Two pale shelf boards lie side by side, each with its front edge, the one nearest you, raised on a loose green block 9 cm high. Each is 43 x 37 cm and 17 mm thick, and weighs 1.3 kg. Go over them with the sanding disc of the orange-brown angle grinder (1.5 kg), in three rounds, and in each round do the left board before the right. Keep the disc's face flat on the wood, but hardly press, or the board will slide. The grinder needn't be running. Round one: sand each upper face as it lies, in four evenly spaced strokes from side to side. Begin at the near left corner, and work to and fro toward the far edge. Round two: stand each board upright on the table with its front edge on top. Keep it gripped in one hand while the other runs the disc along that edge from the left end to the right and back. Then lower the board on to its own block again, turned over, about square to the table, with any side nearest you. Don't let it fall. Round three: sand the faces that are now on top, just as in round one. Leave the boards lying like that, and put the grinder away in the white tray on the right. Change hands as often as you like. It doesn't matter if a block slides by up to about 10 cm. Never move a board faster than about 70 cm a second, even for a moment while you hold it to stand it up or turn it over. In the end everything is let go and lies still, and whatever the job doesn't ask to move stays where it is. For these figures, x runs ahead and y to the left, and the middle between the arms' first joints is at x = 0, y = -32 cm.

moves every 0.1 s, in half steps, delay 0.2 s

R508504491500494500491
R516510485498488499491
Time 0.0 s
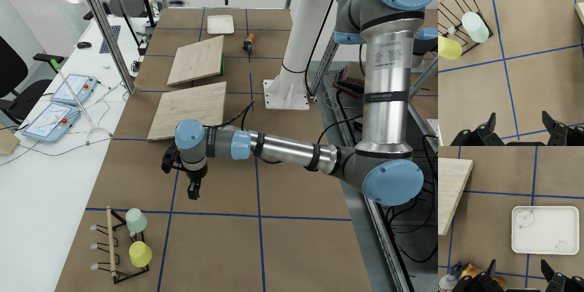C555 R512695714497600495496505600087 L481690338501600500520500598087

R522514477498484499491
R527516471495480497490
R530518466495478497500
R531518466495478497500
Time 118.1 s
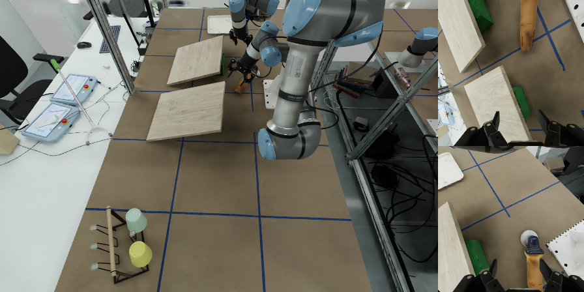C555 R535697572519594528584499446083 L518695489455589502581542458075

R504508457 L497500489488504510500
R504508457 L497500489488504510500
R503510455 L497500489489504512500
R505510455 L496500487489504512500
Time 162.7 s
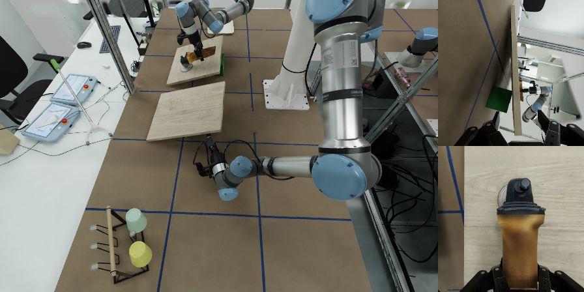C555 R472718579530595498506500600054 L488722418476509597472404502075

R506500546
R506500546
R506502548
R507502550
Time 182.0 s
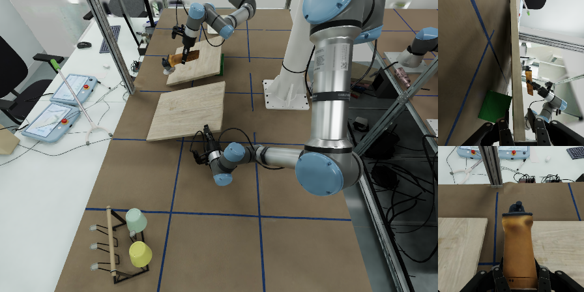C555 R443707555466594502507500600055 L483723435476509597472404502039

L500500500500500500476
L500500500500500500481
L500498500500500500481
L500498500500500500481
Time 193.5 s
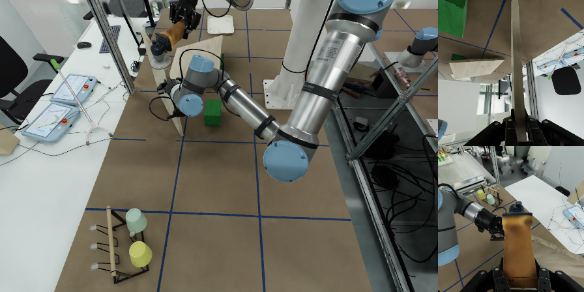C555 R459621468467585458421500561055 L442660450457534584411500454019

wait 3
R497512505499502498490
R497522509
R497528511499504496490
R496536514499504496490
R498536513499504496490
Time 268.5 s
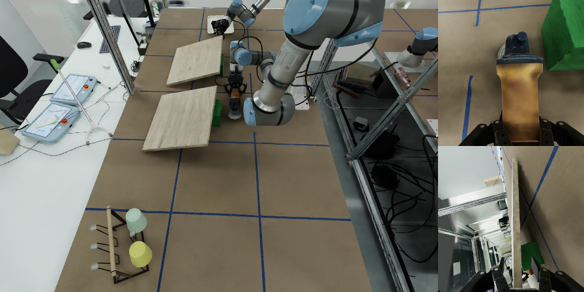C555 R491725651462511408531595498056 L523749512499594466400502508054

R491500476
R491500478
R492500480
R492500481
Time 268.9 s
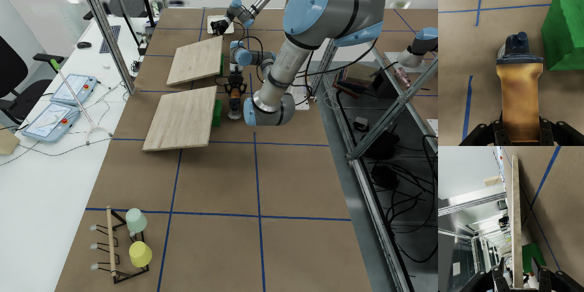C555 R489725648462511408531595498056 L523749513499594466400502508054

R493500483
R494498487
R495498489499498502483
R495498489499498502483
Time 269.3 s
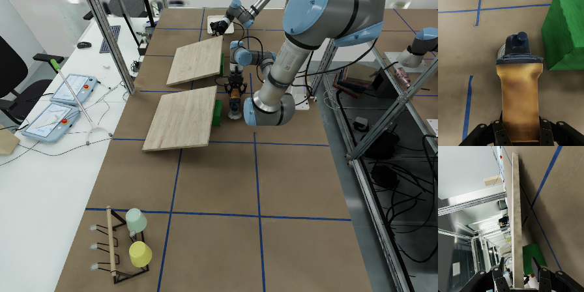C555 R489725646462511408531595498056 L523749513499594466400502508054

R497498489498498501483
R497500490
R497500490500500500491
R497500490
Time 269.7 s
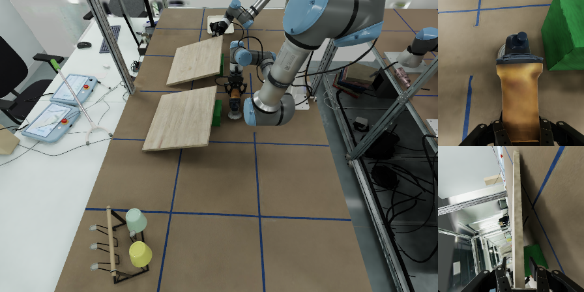C555 R488725645462510408530595498039 L523749513499594466400502508054

R497500490
R497500490
R497498490
R497500490
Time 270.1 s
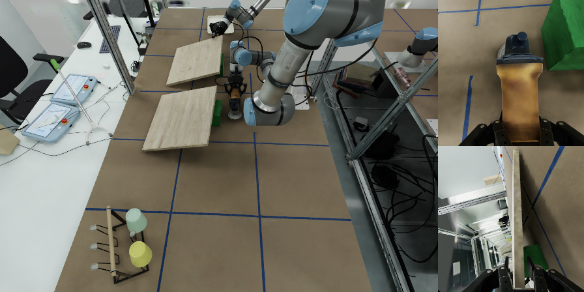C555 R488726644462510408531595498039 L523749513499594466400502508054

R495498491
R495498491
R495498491
R498498492
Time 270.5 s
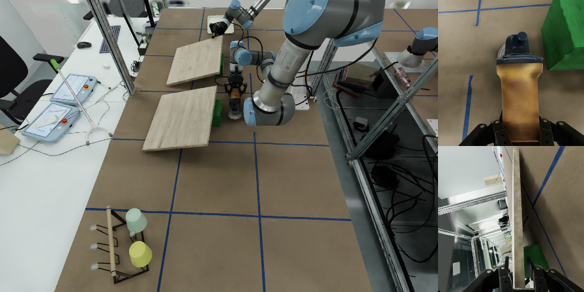C555 R487726643462510408531595498039 L523749513499594466400502508054

R498498494
R499498496500500500461
R499498496500500500461
R499498496500500500461
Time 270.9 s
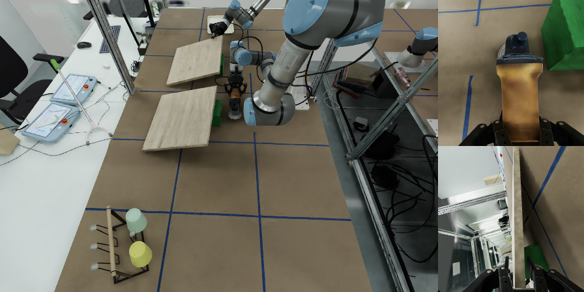C555 R487726643462510408531595498039 L523749513499594466400502508054

hold
R499498498500500500471
R499498498500500500481
R499498498498500501481
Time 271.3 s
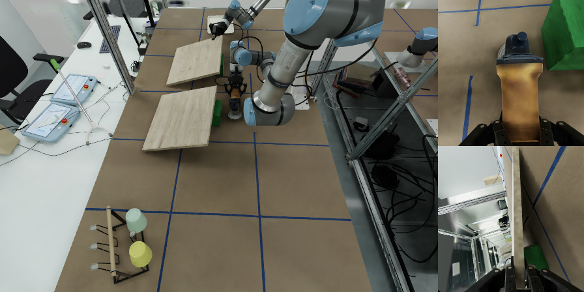C555 R487726642462511408531595498018 L523749513499594466400502508054

R500498500498500501481
hold
hold
hold
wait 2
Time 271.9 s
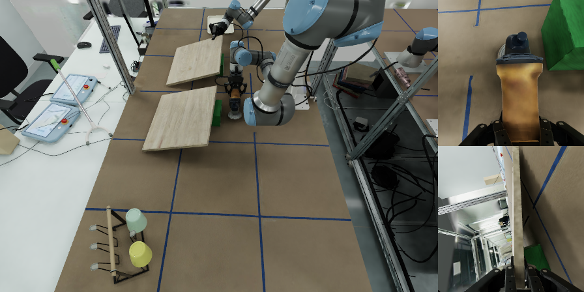C555 R487725642462510408531595497018 L523749513499594466400502508054

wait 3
R499490498503500495490 L500474500500502500490
R496476495503500491490 L500450500500506500490
R491450490504502484490 L500406500500512500490
R488428487504502478490 L500372500499518498490
R480402481503506468490 L499340502501528496490
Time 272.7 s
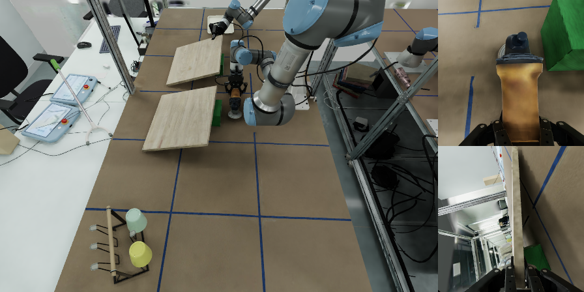C555 R487724642462512408533594498018 L524745512499594466400502509054

R476384476502508460490 L501322504500534494490
R480404481502506466490 L501358504501528496490
R477400478501508462490 L489354505502536493490
R474396476499510461490 L479350506502542491490
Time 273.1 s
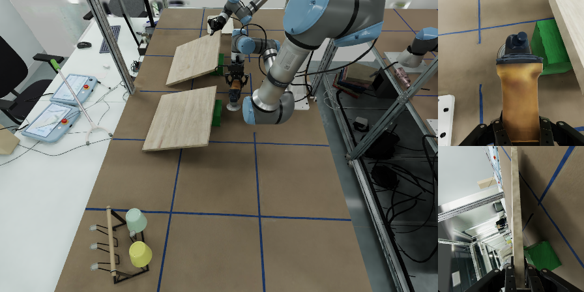C555 R484713640462518409545589498018 L524727513497594467402504520054

R467392474497512455490 L463344509503552489490
R462386470496514451490 L452338512503560489490
R458390471493516450490 L444340515504564493490
R458394471493518450490 L438344516505568494490
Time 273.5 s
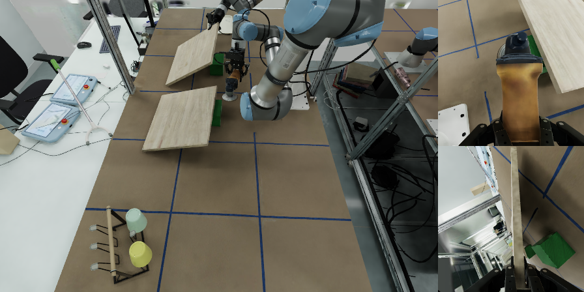C555 R481701637462524411560580496018 L521709514495595468408508537054

R454400472491520448490 L434348518506568500490
R454404472491520448490 L432350516505568503490
R460422479492518459490 L441376513504558505490
R468438483492514467490 L453400512504546505490
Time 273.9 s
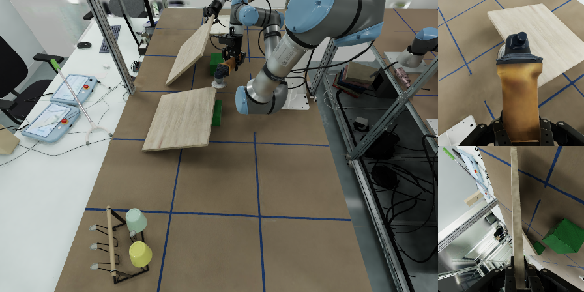C555 R475689634461530413575565488018 L514691516489595472422509562054

R473452487494512475490 L463422509501536504490
R478462490496510480490 L471438507501528504490
R481466491497508482490 L475444506501526504490
R481470491495508485490 L475448506501524504490
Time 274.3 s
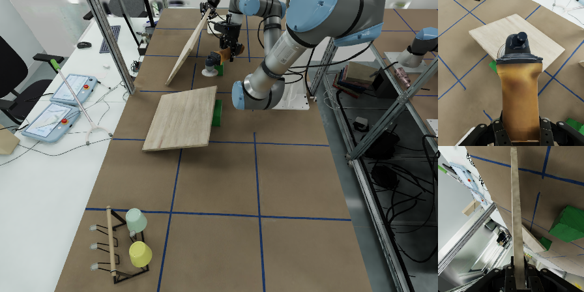C555 R472682632460533415582554482018 L509680517483596476435507575054

R485474492496506487490 L479458506501520504490
R486478494496506487490 L479458506501518502490
R486478494496506487490 L481458506501518502490
R486480494496506487490 L479454506501520502490
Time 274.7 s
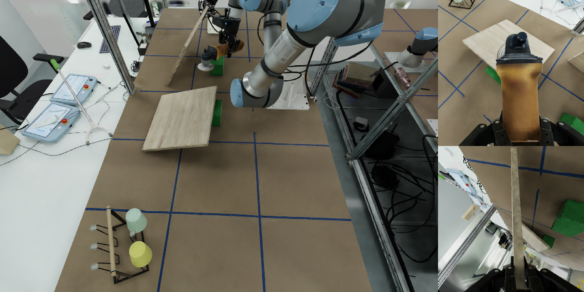C555 R470679631459534415585548478018 L507674518479595478442506581054

R486480494496506487490 L479452506501520502490
R486480494496508487490 L479452506501522502490
R486480494496508487490 L479450506502522501490
R488482495497506489490 L481460506502518501490
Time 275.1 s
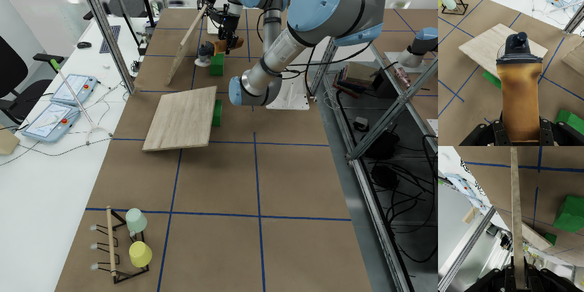C555 R468677630459535416587543475018 L505669518478595480449506586054

R489486497495506489490 L481458506502518501490
R489488499495506489490 L483458505500518500490
R490490501492508488490 L481456506500520500490
R490492501492508488490 L481452506500522500490
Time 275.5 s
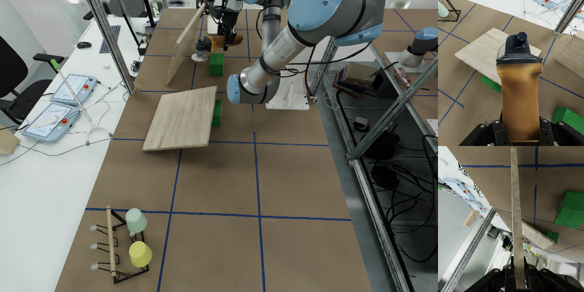C555 R466676630458536417588538472018 L503664519476596483456505589054

R490492503492510488490 L481452506500522500490
R490494503492510488490 L481450506502522499490
R492494502495508489490 L483460505502518499490
R492494502495508489490 L483460505502518499490
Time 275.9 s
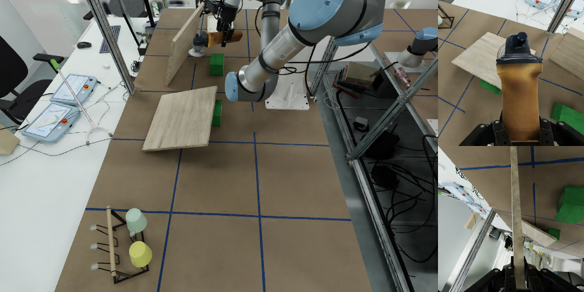C555 R465675630457536417589532468018 L501659520475596485464505593054

R492494502493508490490 L481460506500518500490
R492494502492508488490 L479456506500520500490
R492496502492510488490 L477454507500522500490
R493496504492510488490 L477452507500522500490
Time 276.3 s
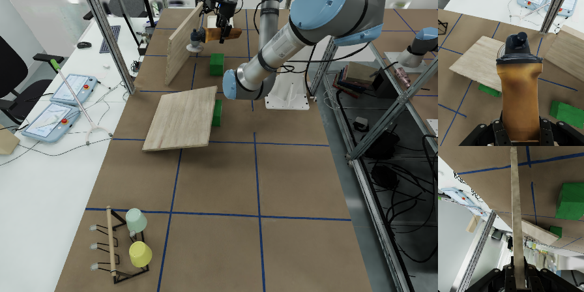C555 R465675630456536417589527464018 L499655520474596487471505596054

R493496504492510488490 L477454507502522499490
R493498504490510488490 L473456508502524499490
R494498502490510488490 L469458509502524499490
R494498502490510486490 L467458510502526499490
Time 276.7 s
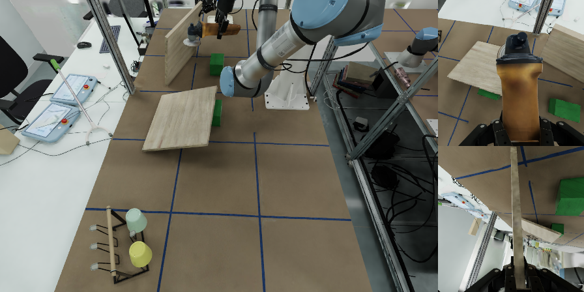C555 R464675631455535418589521459018 L496649521474596490480505598054

R495498504490510486490 L466458510500526500490
R494498502492510486490 L465460508500526500490
R497498503492510488490 L469464507500522500490
R497500503493508490490 L465468508502522499490
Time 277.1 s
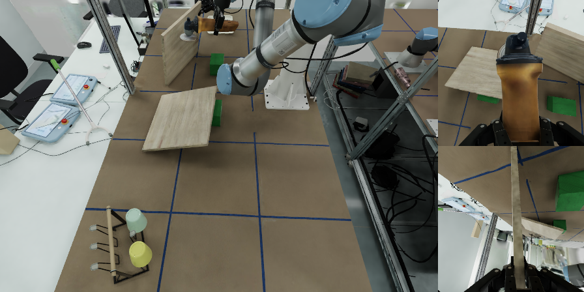C555 R463674631453534419588514455018 L493645522473596493490505599054

R498498501493508490490 L463470509502522499490
R498498501493508492490 L459472510502524499490
R498498501493508492490 L457472511502524499490
R498498501495508491490 L455472509502524501490
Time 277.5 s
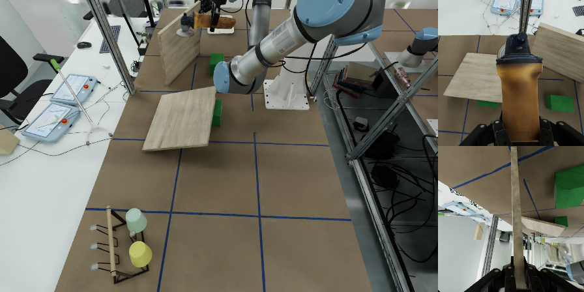C555 R462675632452534419587508451018 L489641522473596496500504600054

R498498501496506493490 L461476510501522502490
R498498501496504493490 L459478508501522502490
R498498501496504495490 L457482509500522500490
R498498499496504495490 L455482509500522500490
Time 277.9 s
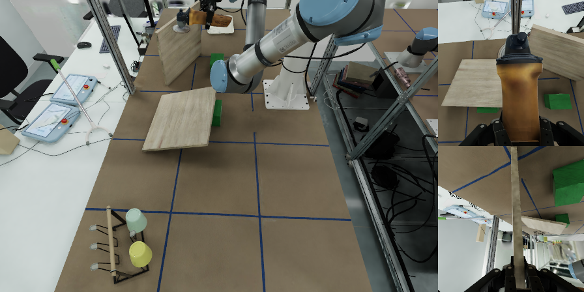C555 R462675632450534420586504449018 L484639523473596499509504599054

R498498499496504495490 L450484509502522499490
R498498499497504497490 L450484509502522499490
L450484509502522499490
L448488509502522499490
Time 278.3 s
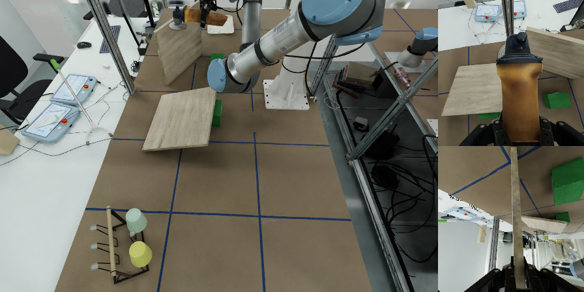C555 R462675633450534421585501447018 L479637524474596501518504598054

L448492507500522500490
L448494507500522500490
L447496505500522500490
L447496505500522500490
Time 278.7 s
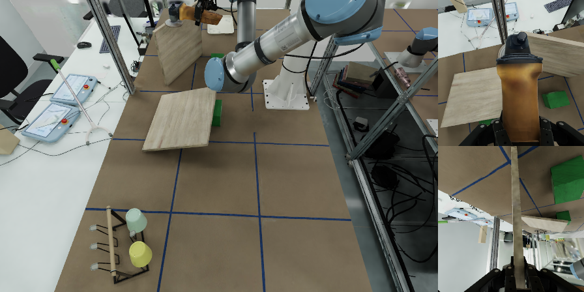C555 R462675632449534421584501446018 L474636525474597504527503596054

L447496505500520500490
L451498504500518500490
L451498504500518500490
L449498505500518500490
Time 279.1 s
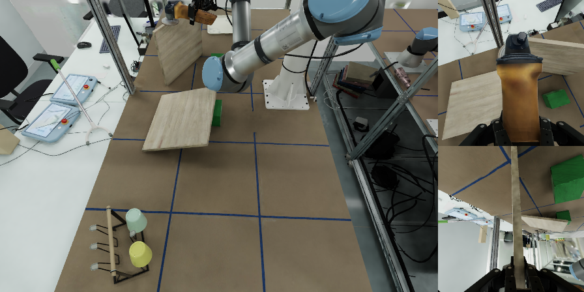C555 R462674632449534421584501446018 L468635526475597506536503593054

L449498505502520499490
L447496505502520499490
L448496507502520499490
L447496505500520500490
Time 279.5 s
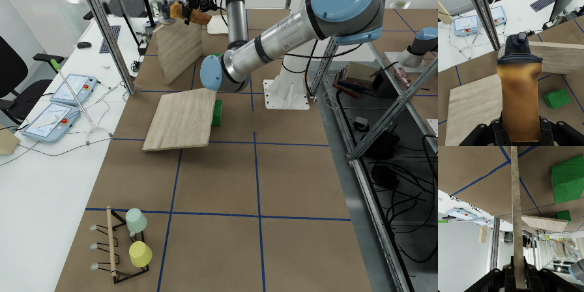C555 R462674632449534421584501446018 L462635527476597509543503590054

L452498506500520500490
L450496507500520500490
L450494509500520500490
L450492509502520499490
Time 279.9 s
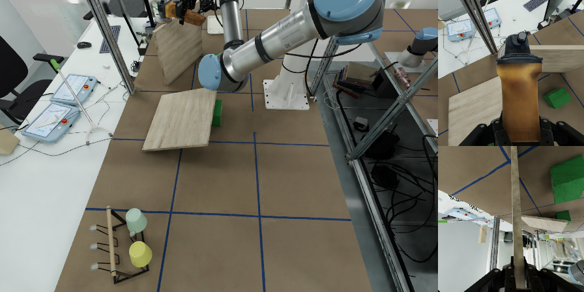C555 R462674632449534421584501447018 L457636527477597510550502587054

L448492509502520499490
L448492507502520499490
L448492507502522501490
L452494508501520502490
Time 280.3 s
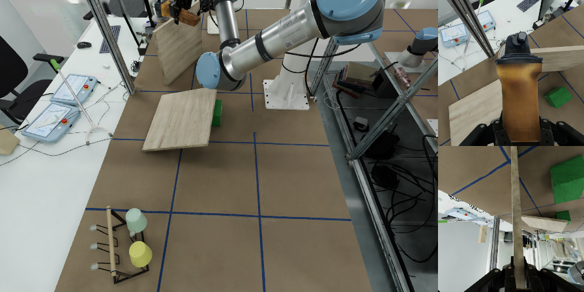C555 R462674632450534421585501447018 L451635528479597513557502582054

L452494508501520502490
L450492509500520500490
L450492509500520500490
L448492509502520499490
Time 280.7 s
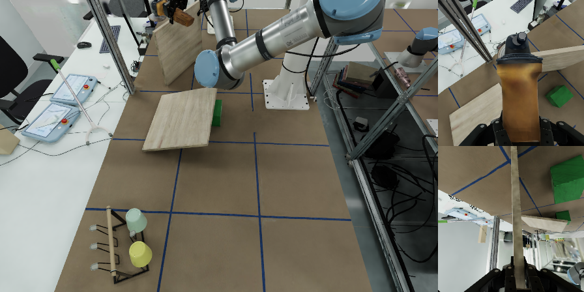C555 R462674632450534421585501447018 L445635529480597514564502577054

L448492507502520499490
L448492507502520499490
L452492508502520499490
L454492507500518500490
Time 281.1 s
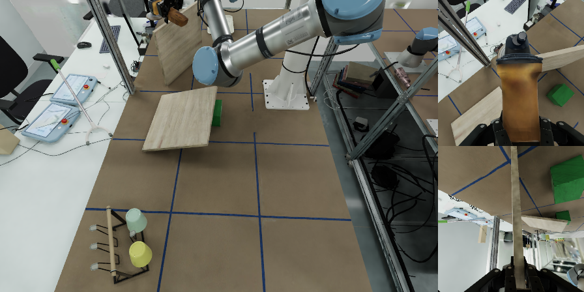C555 R462674632449534421584501447018 L440635530482597516570501572054

L456492507501518502490
L460492506501516502490
L462492507501516502490
L466492506502514501490
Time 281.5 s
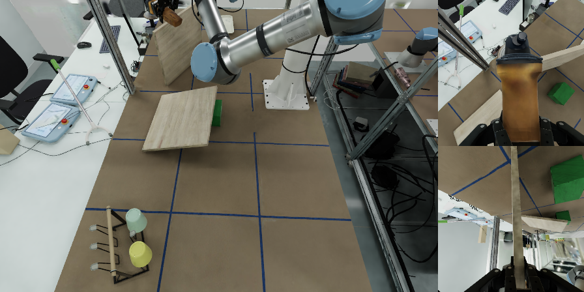C555 R462674632449534421584501447018 L435635530484597518575501566054

L468492505502512499490
L472492504502510499490
L475492506500510500490
L476492505500510500490
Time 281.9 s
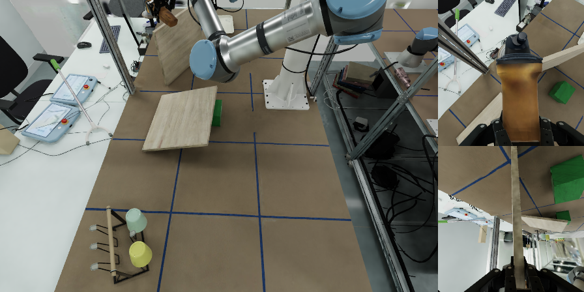C555 R462674632449534421584501446018 L431635531485597519578500562054

L478492504501508502490
L480494504501508502490
L482494503501506502490
L484494503501506502490
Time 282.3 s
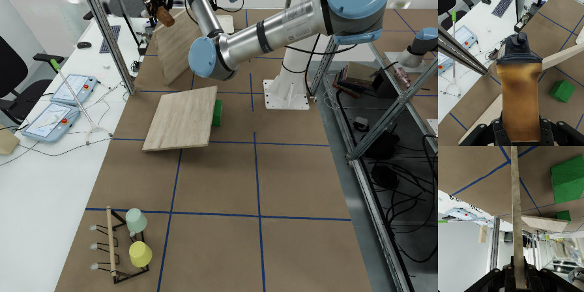C555 R462674632449534421584501446018 L429635531486597519581500559054

L484492503
L487492504502506499490
L487492504
L489492503
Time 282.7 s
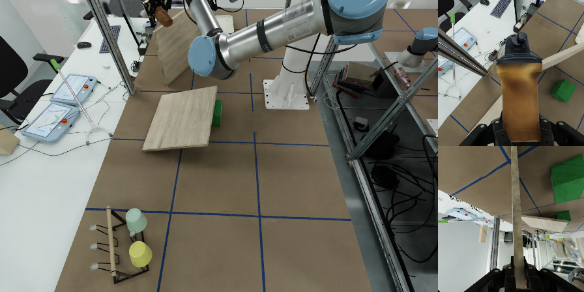C555 R462674632449534421584501446018 L427635531486597520582500557054

L489492503501504502490
L488492502
L488492502501504502490
L488494502
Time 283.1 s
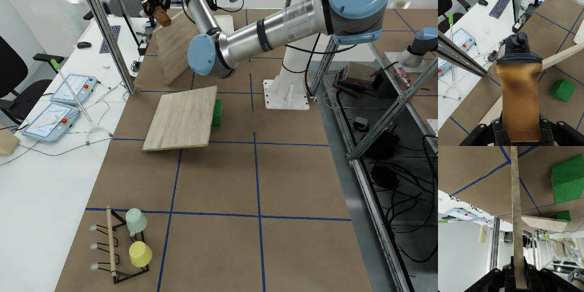C555 R462674632449534421584501446018 L426635532487597520583500556054

L488494502500504500490
L489494503
L489492503500504500490
L489492503
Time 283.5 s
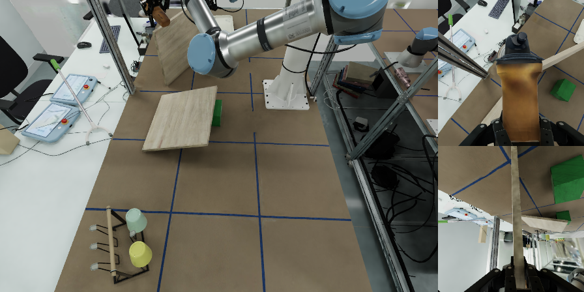C555 R462674632449534421584501446018 L425635532487597520583500555054

L490492503
L492492502
L494492502
L496492501
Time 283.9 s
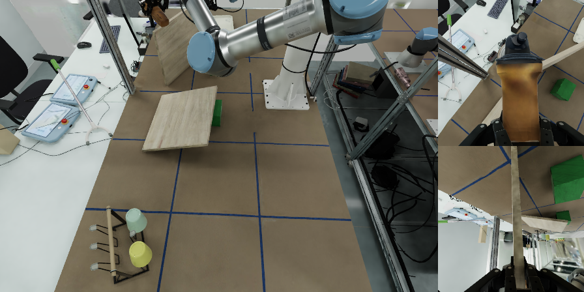C555 R462674632449534421584501446018 L424635532487597520584500554054

L498494501
L498496501
hold
hold
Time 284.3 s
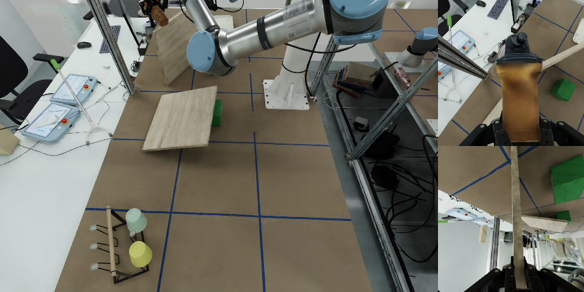C555 R462674632449534421584501446018 L423634532487597520584500554054

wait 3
L505512494498500499490
L509522489493500496490
L514530483488500495490
L516532483488500493490
L518538482486500494490
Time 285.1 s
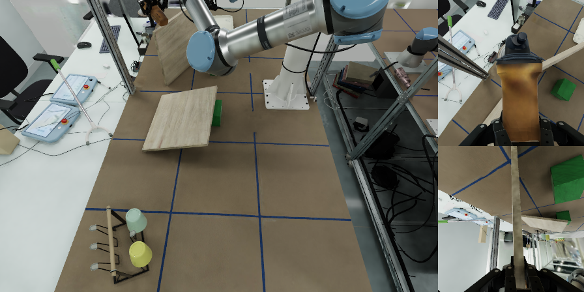C555 R462674632449534421584501446018 L424634531487597519584500554054

L520538482485500492490
L520540482483500493490
L521542481483500493490
L520544482483498493490
